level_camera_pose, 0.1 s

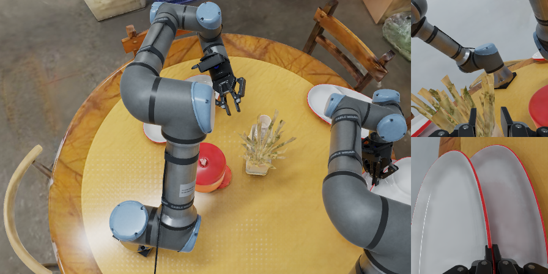R 579 1232 306, 10 73 -67, -59 59 55, 5. L 89 1076 503, 27 11 -96, -87 45 -20, 30. Camera 1316, 0 93 36, 100 0 0
R645808327510573433441559555005 L522769376527511404413545480030

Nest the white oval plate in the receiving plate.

R645808327510573433441559555000 L525772368532508406413542474030
